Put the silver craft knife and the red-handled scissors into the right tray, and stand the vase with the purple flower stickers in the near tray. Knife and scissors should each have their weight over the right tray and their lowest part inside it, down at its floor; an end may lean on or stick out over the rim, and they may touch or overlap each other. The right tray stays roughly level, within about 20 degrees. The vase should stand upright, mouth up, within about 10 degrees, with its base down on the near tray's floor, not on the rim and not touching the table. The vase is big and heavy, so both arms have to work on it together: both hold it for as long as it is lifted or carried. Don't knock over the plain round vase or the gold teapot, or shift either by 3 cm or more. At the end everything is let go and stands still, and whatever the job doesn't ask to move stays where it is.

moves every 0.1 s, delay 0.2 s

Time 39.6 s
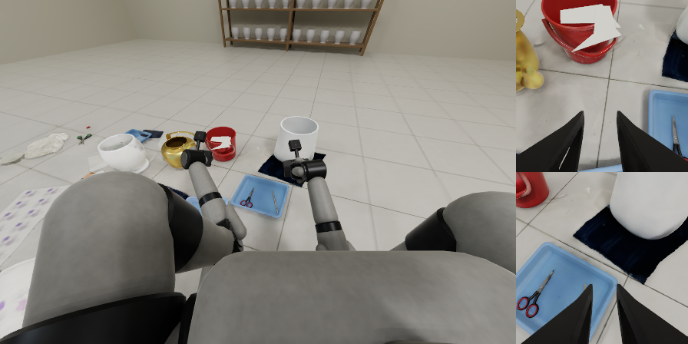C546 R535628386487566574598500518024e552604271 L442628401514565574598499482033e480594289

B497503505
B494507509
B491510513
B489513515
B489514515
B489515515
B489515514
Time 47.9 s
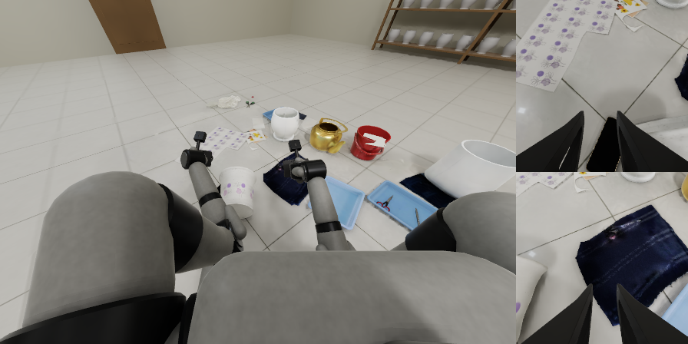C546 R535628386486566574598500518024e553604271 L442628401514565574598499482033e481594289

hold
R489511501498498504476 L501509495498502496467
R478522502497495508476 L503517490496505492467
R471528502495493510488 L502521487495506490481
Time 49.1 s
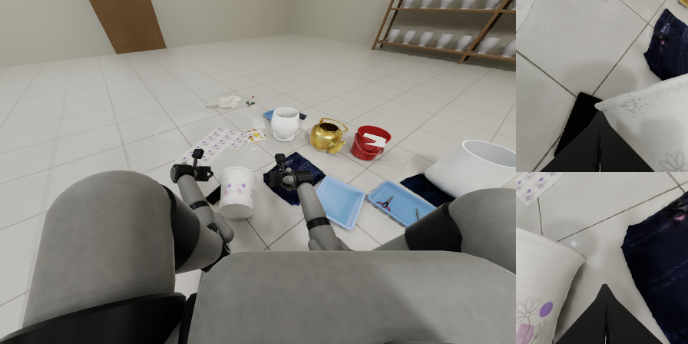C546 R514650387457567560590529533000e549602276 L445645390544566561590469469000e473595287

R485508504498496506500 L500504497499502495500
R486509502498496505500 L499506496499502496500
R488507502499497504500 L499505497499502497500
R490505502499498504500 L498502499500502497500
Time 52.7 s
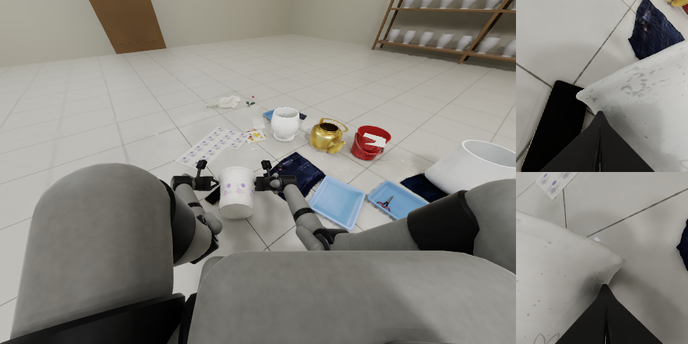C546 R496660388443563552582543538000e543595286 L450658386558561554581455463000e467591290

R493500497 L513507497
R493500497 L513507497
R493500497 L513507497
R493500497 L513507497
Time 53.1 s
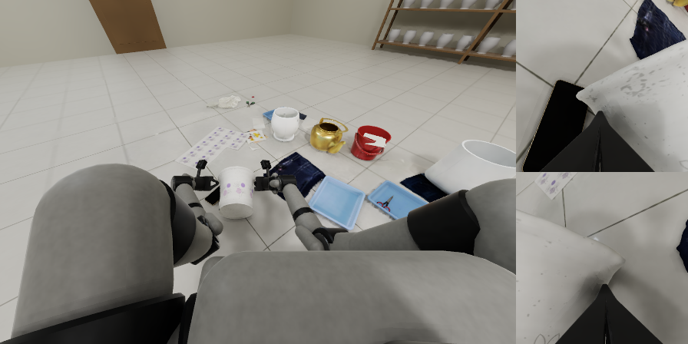C546 R495660388443563552582543538000e543595286 L450657387558561554582456463000e467592289

R493500497 L512507497
R493500497 L512507497
R493500497 L513507497
R493500497 L512507497
R493500497 L512507497
R493500497 L513507497
R493500497 L512507497
R494493493498498502500 L512501492498503497500
R495487488497496503500 L511494488498504495500
R495481484497495505500 L512489482498506492500
R497480482497495505500 L509485482498506492500
R499482477497495504500 L506484479498506493500
R502485474496495504500 L502484475498506494500
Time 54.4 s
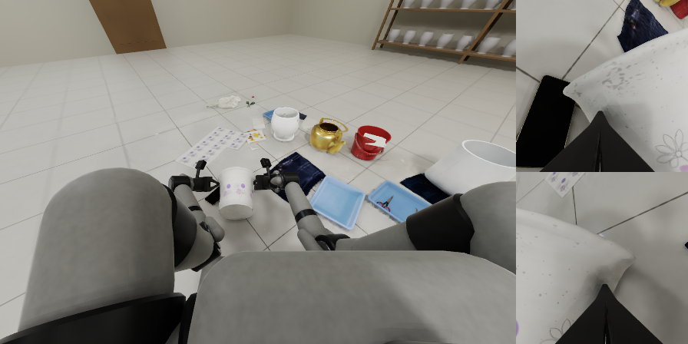C546 R494654384439563548579547540000e544597282 L453654382565557550576449460000e468595286

R507491471494495504500 L498486471497504495500e485515473
R507492470493494504500 L497489470496503497500e480515469
R504492468492492505500 L497492467496503498500
R504493469491492505500 L496493467497502499500
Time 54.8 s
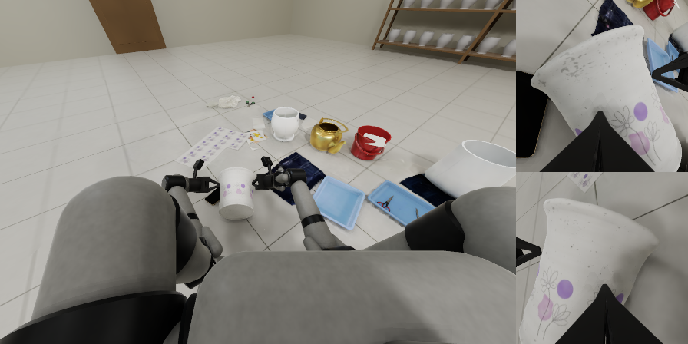C546 R493646375430560539572555543000e548601277 L456645373574551543567441455000e466599279

R505496468491492505500 L500495467497502498500
R505497467491492506500 L502497467496502498500e482509467
R505500466493493504500 L500500466497501499500e482508465
R505503466495494503500 L498502465498501501500
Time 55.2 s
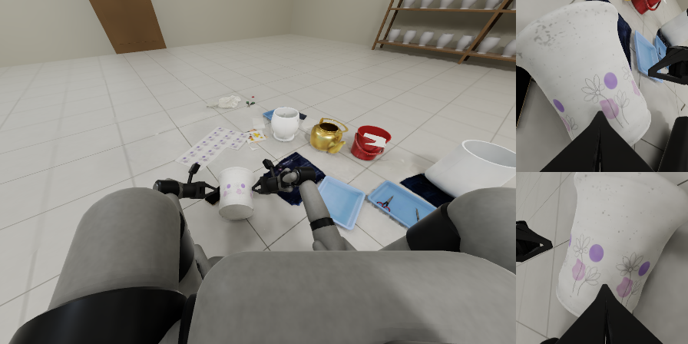C546 R493641365423558526563565543000e552603275 L456641363577550540564437455000e463603269

R503505466496495502500 L498505467
R504508468497496501500 L500505469
R503508473498497501500 L498505474e490502472
R503508476 L499506478e488500474
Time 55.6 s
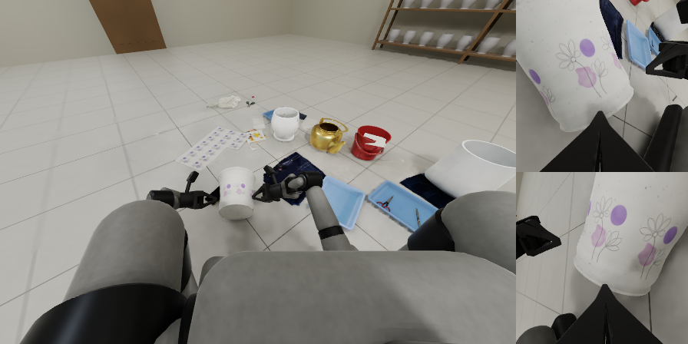C546 R494640351417554514554572544000e558605269 L458641349579549537561435455000e458606255

R503508479499498500500 L497508481
R503508481e514502489 L497506483
R504508484498498500500e514501491 L498505485
R505508486 L499505487e490497483
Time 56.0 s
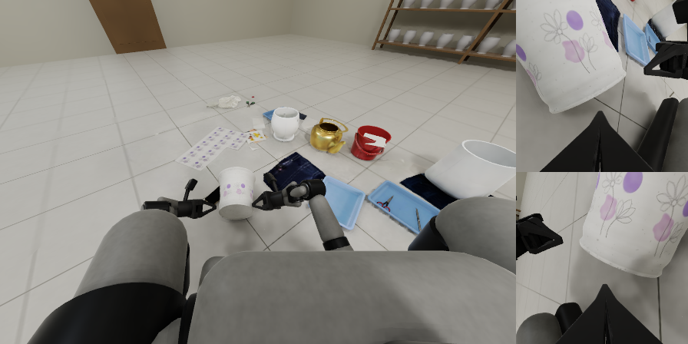C546 R494642344416553512552573545000e560607263 L458642342580549536561435455000e456607247

R504507488 L499505489e486496484
R503508488 L496507489
R503508490 L497505491
R503507491500499499500e510500495 L498503492
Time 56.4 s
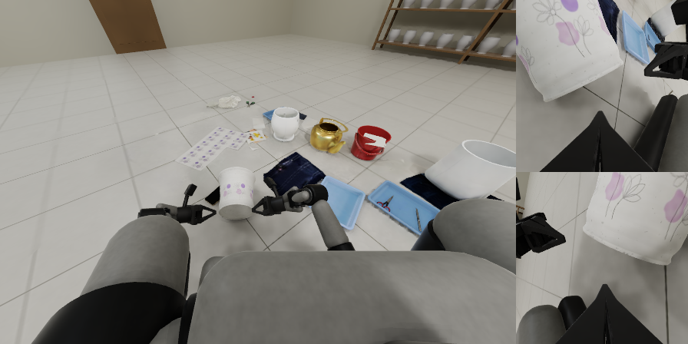C546 R494643338415552509550574544000e563607260 L459644336580548536561434456000e454606241

R503506492e511500496 L498503493e488495489
R505508492 L498504493e486494488
R504506495 L496505493
R503504496 L497504496
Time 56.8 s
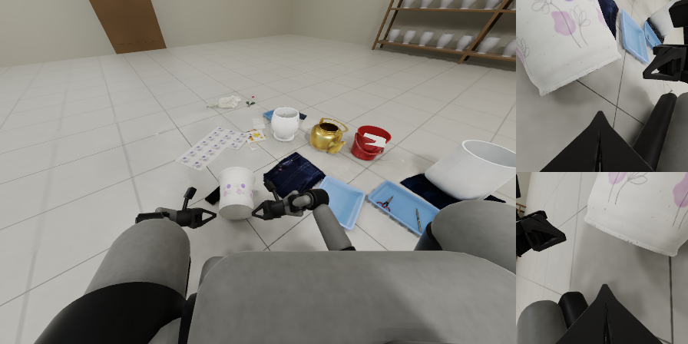C546 R494645335415551508549575545000e565607258 L459644334580548537560434456000e453606238

R503504497 L497501499
R503503498 L497500500
R503503498 L497501500
R502502499 L497501500
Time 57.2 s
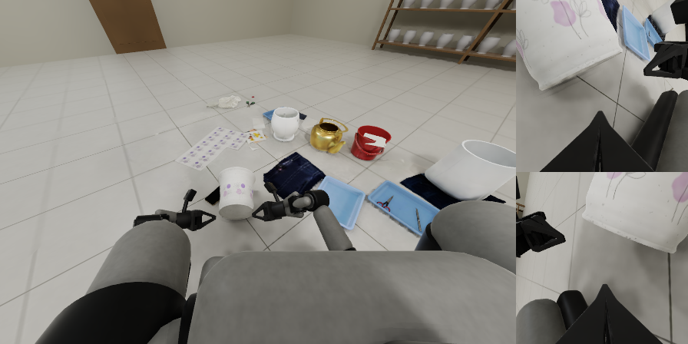C546 R495645335415552508550574545000e566607257 L459645332579549536561434456000e451605236

R501502499 L498501500
hold
hold
hold
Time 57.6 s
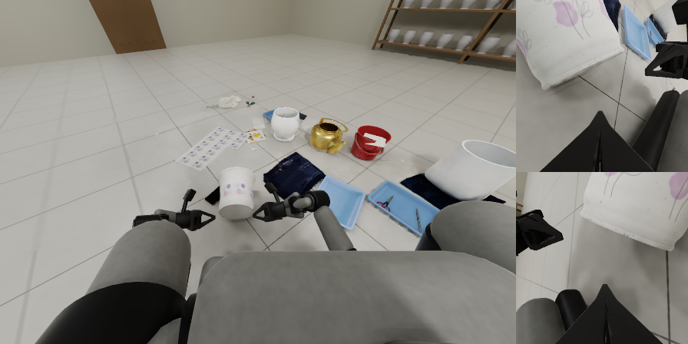C546 R495646334415553508550574545000e566607257 L458645332579550536562435456000e451605237

hold
R507505513502501499500 L491504511500499501500
R515509526504503498500 L482509523501497502500
R517510529504504497500 L479509528501497503500
R516510532504504496500 L483507531502498503500e488495527
R512511533504504497500 L487509533502498503500e489494529
R511508533505504498500 L487508530501498503500
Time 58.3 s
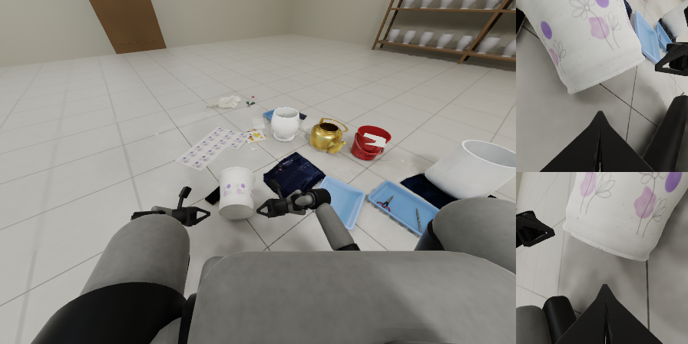C546 R500649342417555514554570546000e567606260 L451649339576552540565437458000e449604242

R506506535506505497500 L491507533502498503500
R502509537506506496500 L495510536502497504500
R500507532505505497500 L499508531502498503500
R499506533505505497500 L503507532502498503500
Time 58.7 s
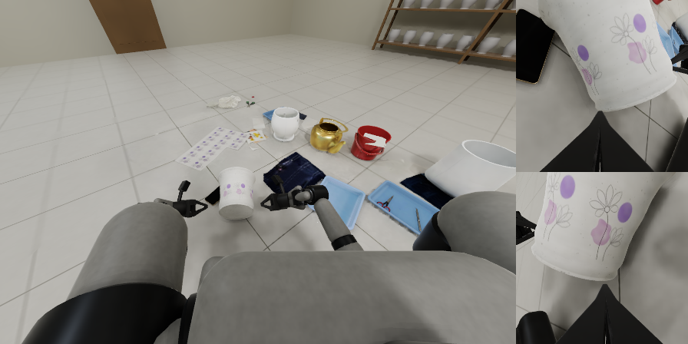C546 R503654354421557522560565546000e566605266 L445653351571555544570441460000e446602253

R498509537506506495500 L502509535501497504500
R496507532505505496500 L505507531501498502500
R495505532505504497500 L505505533502498502500
R497506533505505497500 L503508533502498503500
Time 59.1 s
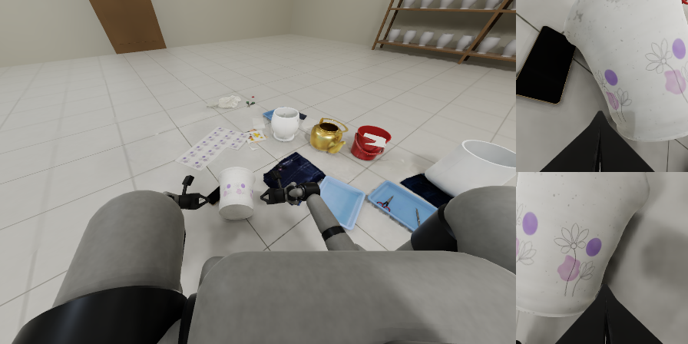C546 R503658366426560532567558546000e561603273 L444657362566558548575445462000e448600264

R497506531505505497500 L507507531502499502500
R496501519503502498500 L507501521
R497501516502501498500 L505501517501499502500
R499503517503502498500 L505504516
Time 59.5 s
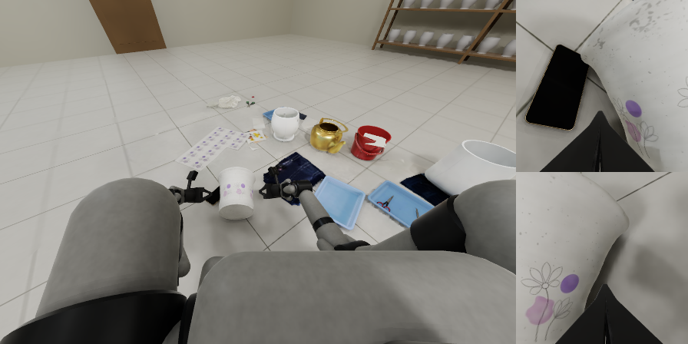C546 R501661377431560539572553545000e556600280 L444661373563559551578449464000e449596274

R498502517503503498500 L507505516500500501500
R497501514502502498500 L506502515
R497500512 L505500513501500501500
R498500511502501499500 L505500511
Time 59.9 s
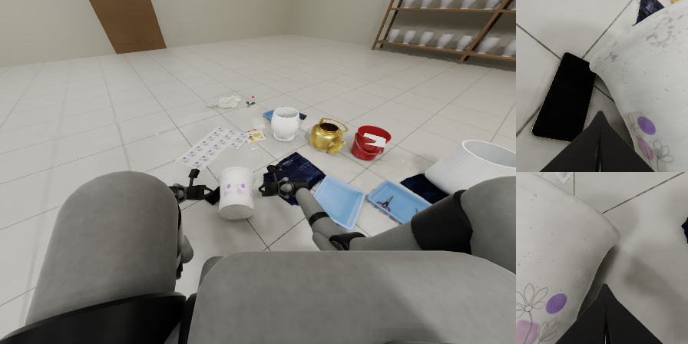C546 R501663382433561543574550544000e553597284 L444663378560560553579450465000e450593280

R498500510 L506502510
R498501509502501499500 L505502510500500501500
R498500510 L505499512
R498499508 L505499509
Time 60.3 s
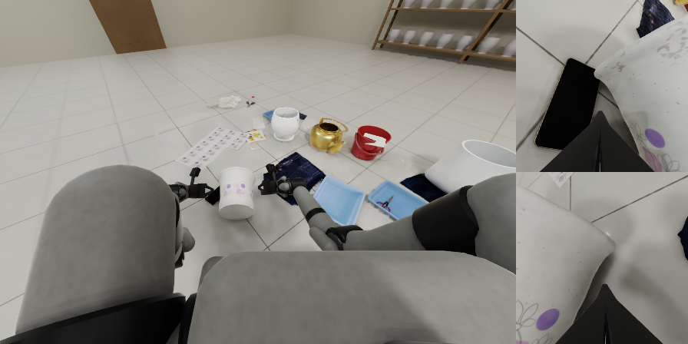C546 R500664385434561545575549544000e551595288 L444664381559560554580451466000e451590284

R498498505 L505499505
R498498503 L505499503e504502501
L504500502
R499499501 L505500501
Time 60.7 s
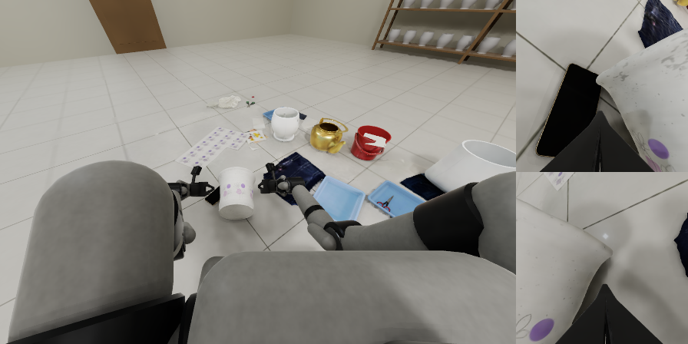C546 R500664387435561546576548544000e551593289 L444664383559560554581452466000e451588287

R499498502 L505499501
R499499501 L504499501
R499498501 L503500501
L502501500
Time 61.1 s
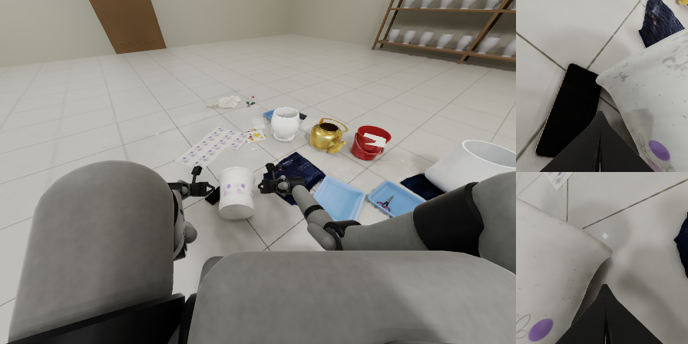C546 R500664387435561546576547544000e550593290 L445664383559560554581452465000e452588287

hold
hold
hold
hold
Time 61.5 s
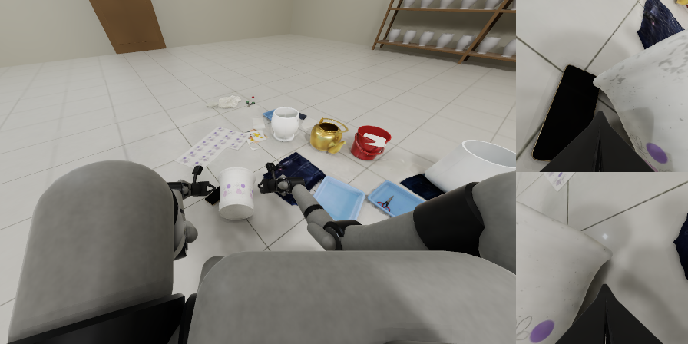C546 R500664387435560546576547544000e550593290 L446664383559560553580452465000e452588288

hold
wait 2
R494504500 L507504501501500501500
R489506501500501499500 L512506501
R488504501 L510506501
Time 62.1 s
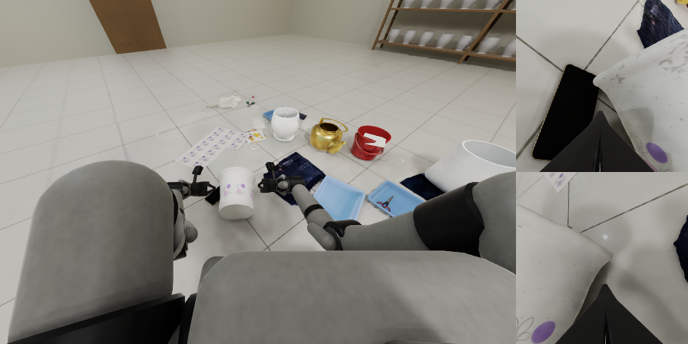C546 R500664387435560546576547545000e550593290 L446664384559560553580452465000e452588288

R491499503 L508507497
R494498504 L508504498
R496500502 L506504498
R496499502 L505504498
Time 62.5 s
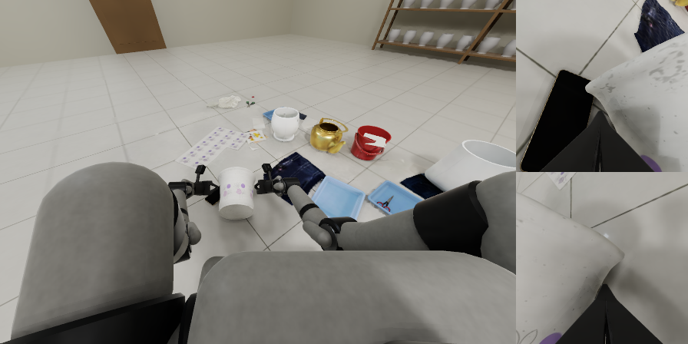C546 R496665387435561546576548545000e548591291 L449664385559560554581453464000e454590287

R494498501 L506504498
R493498501 L507503498
R492498501 L510503498
R490497501 L512502499
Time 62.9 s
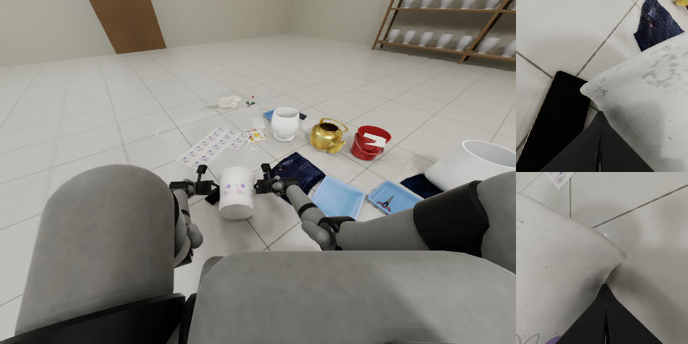C546 R495665387436561547577547544000e547591291 L450663385558560555581453465000e455591285

R489496500 L513502499
R490497500 L512503499
R490497500 L512503499
R489496500 L512503499
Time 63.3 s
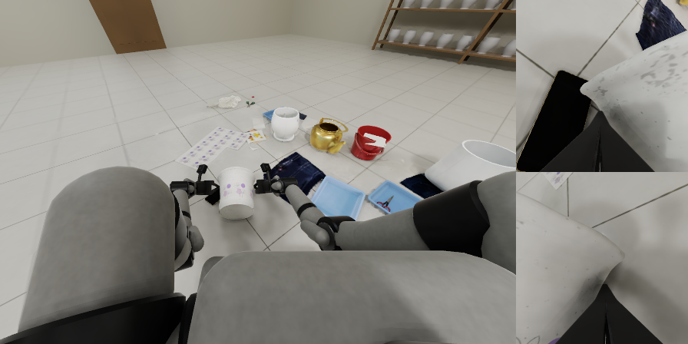C546 R495665387437562547578546543000e546591291 L450663385557561555582455466000e455592284

R489496499 L512503499
R489496499 L512503499
R490496499 L512503499
R490496499 L512503499
R490496499 L511503499
R490496499 L511503499
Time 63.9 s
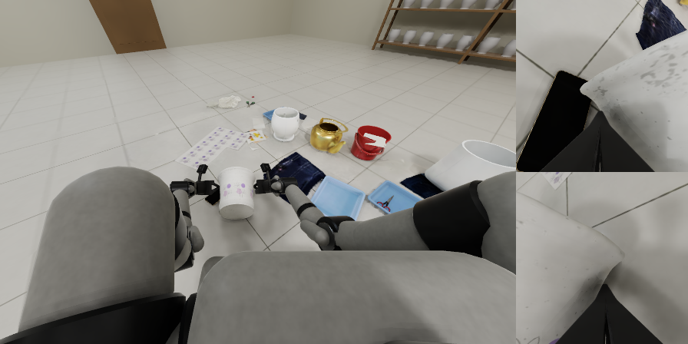C546 R495665387438562547578545543000e546591291 L450663385556561555583455466000e455593284

R490496500 L512503499
R490496499 L512502500
R490496500 L512503499
R490496499 L512502499
R490491499 L512500498
R490487498 L512497497499502497500
R490484497500498504500 L512494497500502497500
R489483498500498505500 L512492497500503497500
R489482496500498505500 L512490495500503496500
R488480496501498505500 L511489494500503495500
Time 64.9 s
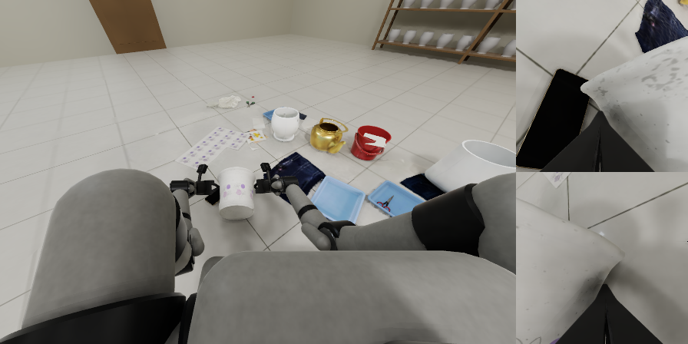C546 R495663386438564546578545542000e547593289 L451662384556562555583455467000e456594282

R488481495501498505500 L512489494501504495500
R489482495500497505500 L512489494500504495500
R489486497501498504500 L512493496500503496500
R489489499501498504500 L512496499501503497500
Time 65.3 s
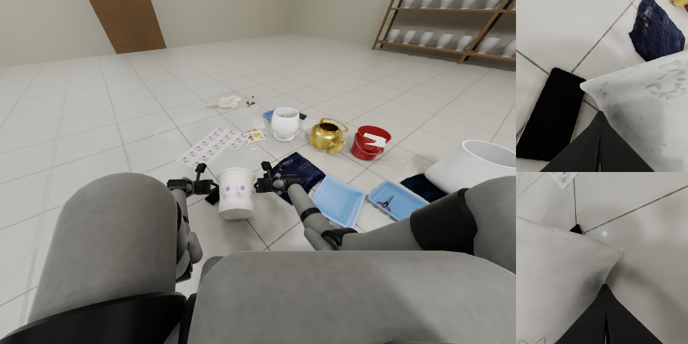C546 R495659384436563545577547543000e549596286 L451658381558561553581453466000e455596279

R488491500501498504500 L511498500501502497500
R488491500501498504500 L511498500501502497500
R488491500501498504500 L511498500501502497500
R488491500501498504500 L511499500501502497500
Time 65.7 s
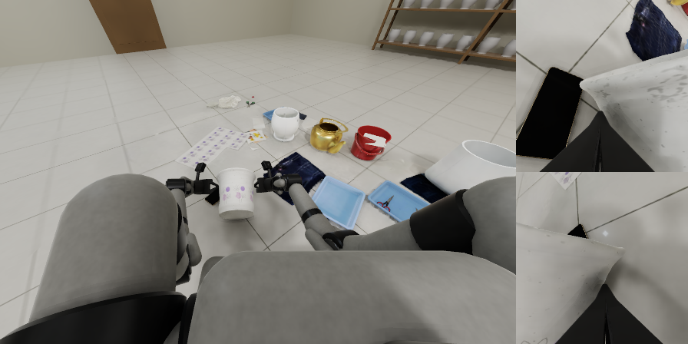C546 R495658383436563545577548543000e549596285 L451657381559561553581452466000e455596278

R488491500501498504500 L511499500501502497500
R488491500501498504500 L511499500501502497500
R488491500501498504500 L511499500501502497500
R488491500501498504500 L511499499500502497500
R488491500501498504500 L511499499500502497500
R488491500501498504500 L511499500501502497500
R488491500501498504500 L511499500501502497500
R488485495500497505500 L511493494500503496500
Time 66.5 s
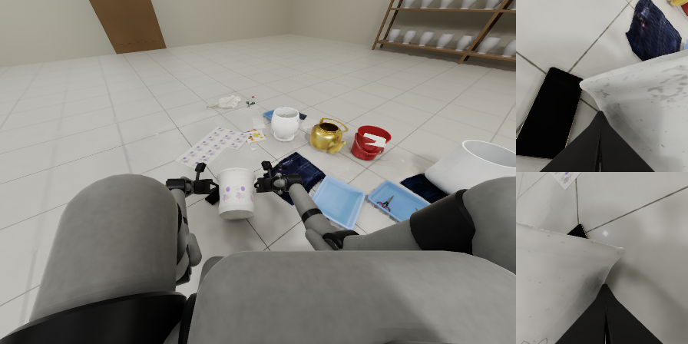C546 R495658383436563545577548543000e550597284 L451657381559561553581452466000e454596278

R489478489500497506500 L511487488500504494500
R489474484500496507500 L511483483499505493500
R489475481499495508500 L511483480499505493500
R489478478497494508500 L512484478498506493500
R488478476496493508500 L511485476496506492500
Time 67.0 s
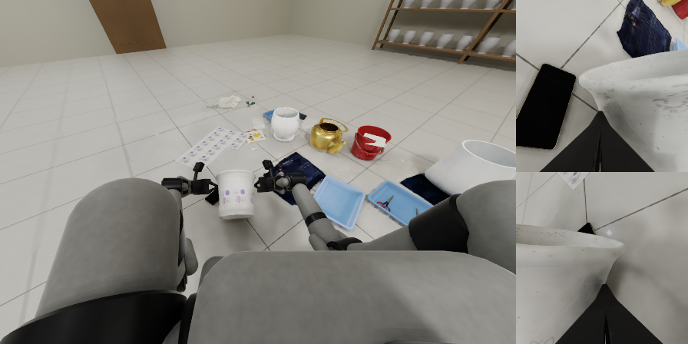C546 R496653379433561542574551544000e552599281 L452652376563560550578449464000e453598274

R487479474495493509500 L511487474495506492500
R487481472495492509500 L511488473495506492500
R487483471495492509500 L512491473495507492500
R487484470494492509500 L512492472495507492500
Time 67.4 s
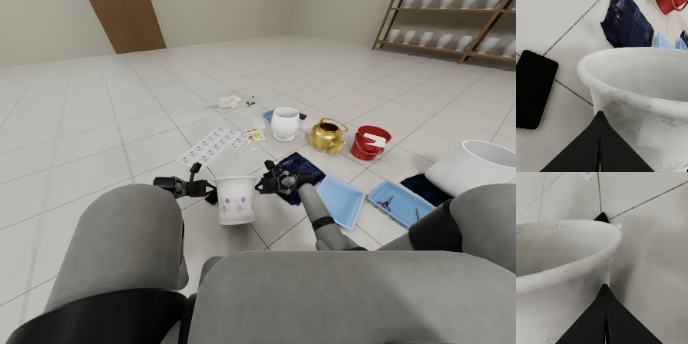C546 R497648371428560535569557544000e556602276 L453646367569558543572442463000e449599268

R486487468494493509500 L512494470495506493500
R486489467495493508500 L512496470495506493500
R487491467496494507500 L513498471496506493500
R486493467496494507500 L513500472496505494500
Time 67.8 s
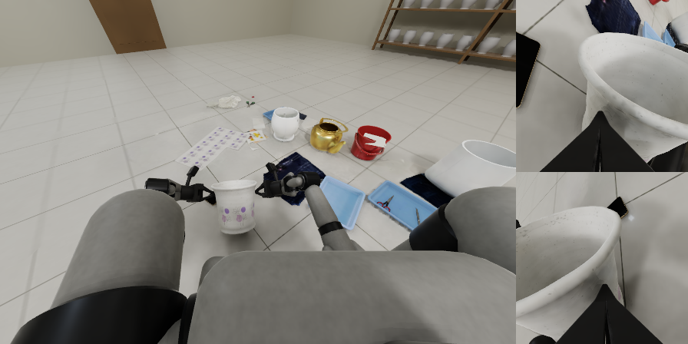C546 R497644362423558526563564544000e559604272 L453643357574557535567435463000e444599262

R486495470496495506500 L513501474497504495500
R486497471496495506500 L513502476497504495500
R487498473496496506500 L513502478497504495500e491498485
R487499475496496505500 L514502480498504494500e490497486
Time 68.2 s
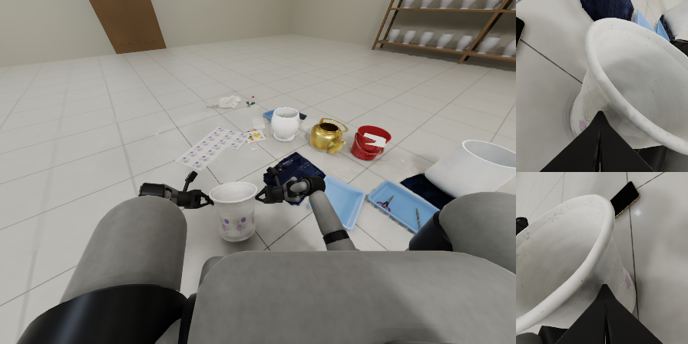C546 R497643353421557522560567544000e561606267 L454643349577556530564432464000e442599256

R487500476496496505500 L513503483498504495500
R487499478497496505500 L513503485498504496500
R487499479497496505500e507501493 L512502486499504496500
R488498481497496505500e508501495 L512500487499504496500
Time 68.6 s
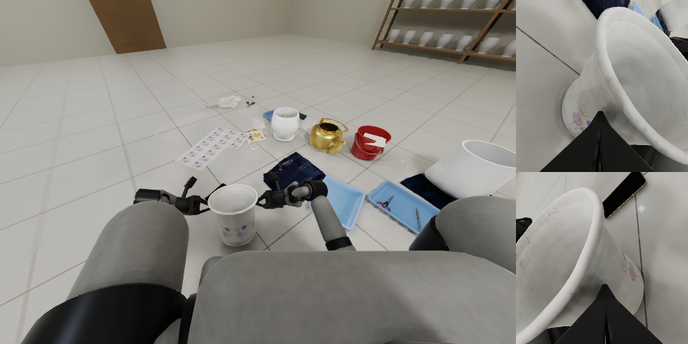C546 R498644347420556519558569543000e562607263 L455644342579555527561429465000e439598251

R487493485499496506500 L512497490500504496500
R487491489500497506500 L512495492501503496500
R487490490500498506500 L512494493501503495500
R486491489500497506500 L511495493501503495500e493496494
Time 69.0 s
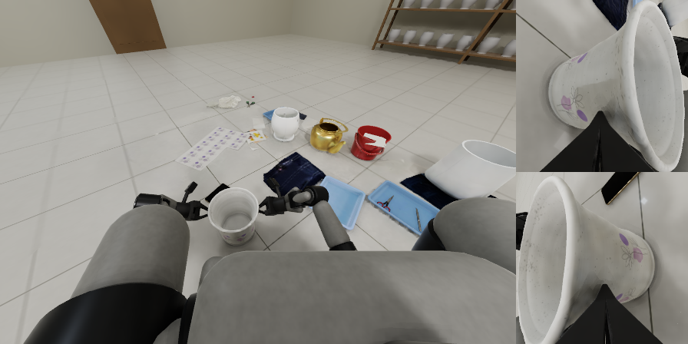C546 R498647342420558515558570541000e565607260 L455647338579556524561429466000e438598248

R487491489500497506500 L512495492501503495500e492495494
R486491488500497506500 L511497492501503496500
R486491490499497506500 L511496495501503496500
R486491492499497506500 L511496498501503496500
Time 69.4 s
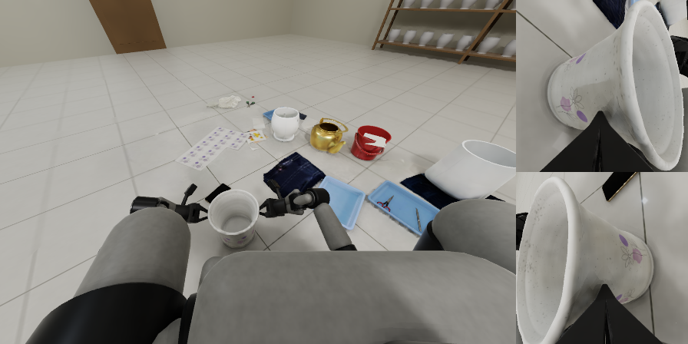C546 R498648340419557515558571541000e565607259 L455647336580555524560428466000e437597246

R486491492499498506500 L511496498501503496500
R486491493499498506500 L511496498501503496500
R486491493499497506500e502500500 L511496498501503496500
R486491493500497505500e502500501 L511496498501503496500
R486492494500498505500 L512495499501503496500
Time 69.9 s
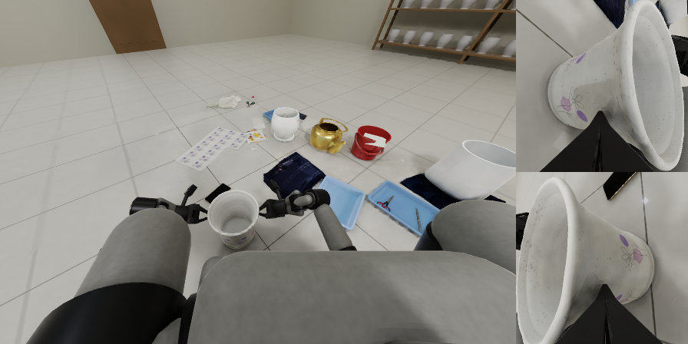C546 R498648339419557514557571541000e565607258 L455647335580555523560428466000e436597245

R487492495500498505500 L512496499501502496500
R487491495500498505500 L512496499501502496500
R487491494500498505500 L512495498501503496500
R487491494500498505500 L512496498501502496500
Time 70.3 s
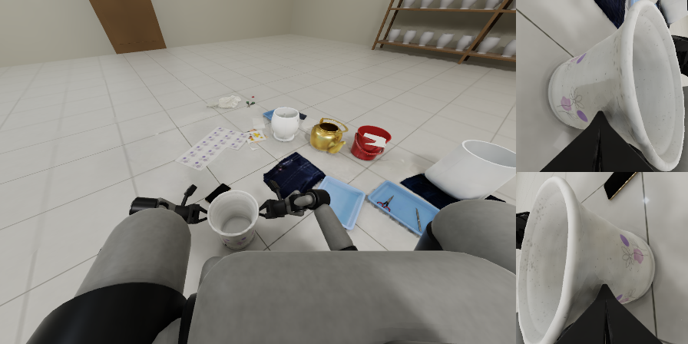C546 R498648339419557514557571541000e566607258 L455647335580556523560428466000e436597245

R487492495500498505500 L512496499501502496500
R487492494500498505500 L512496499501502496500
R487491494500498505500 L512496499501502496500
R487491495500498505500 L512496498501502496500
R496496496500498505500 L502499498501502496500
R506501498500498505500 L493502497501502496500
R513497511499499504500 L484494504501501498500
R518493526500501500500 L476486513501499503500
R518491529 L476483517502498504500
R512489528501502498520 L483479523502496505520
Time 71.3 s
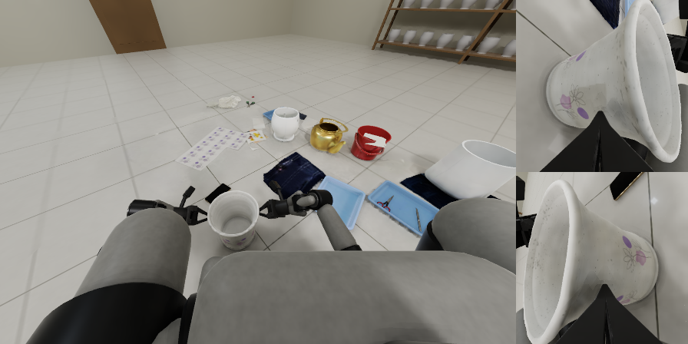C546 R500647341416553513553574542000e569606260 L454647334582552522557425465000e435596246

R512489529500504496520 L488479525501495505520
R513487535501505495516 L489477530502495507516e493491520
R509492524502503497500e503492518 L492483521502497505500e494493513
R509495521501504496500e503493515 L499486521502497505500
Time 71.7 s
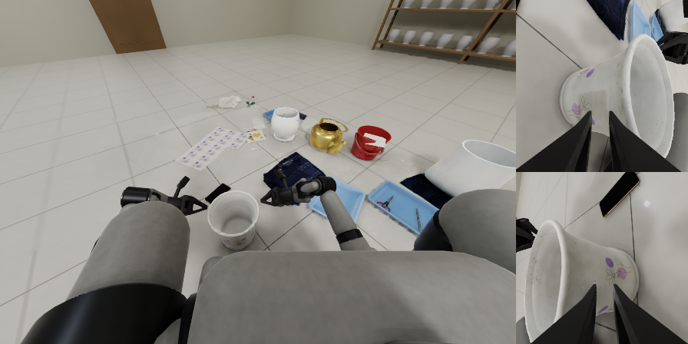C546 R505642352418555516556572540018e569604268 L448640343578556527562429467018e433594251

R513498524500506494500 L505487525500496506500
R513494529501506493500 L510482533502495506500
R509492523502504496500 L505482527504497505500
R510494521502505495500 L506486525502496506500
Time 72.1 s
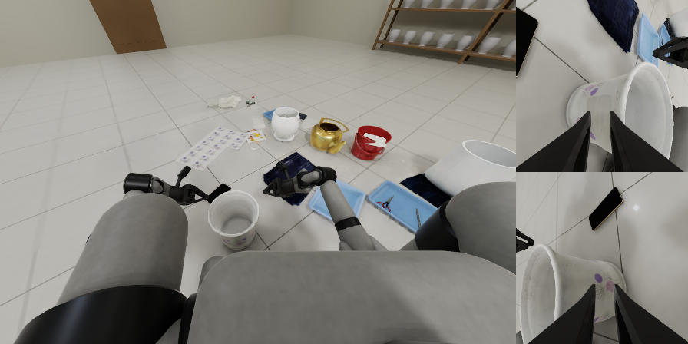C546 R508640361422559522562568538019e568601275 L449635351573560531568433471019e434593258

R515496522501507493500 L509488527501494507500
R515493525501508492500 L515482533502495506500
R510492519501505495500 L507484524503497505500
R511494512502508492533e493500503 L511490519503494508533
